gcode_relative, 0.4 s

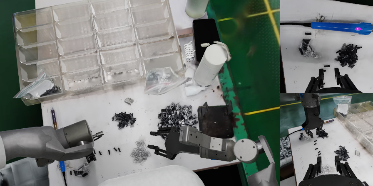R 245 -49 133, 35 87 -35, 93 -36 3, 30. L 266 143 40, 0 1 -100, 98 17 0, 25. Camera 105 17 1117, 28 -5 -96, -19 -98 0

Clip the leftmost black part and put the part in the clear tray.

T1 G91 G1 X-41.9 Y64.2 Z-52.1 A-0.8 B0.9 C12.3 S19.1
T2 G91 G1 X-1.5 Y-0.1 Z0.0 A-0.1 B-0.1 C-0.5 S24.7
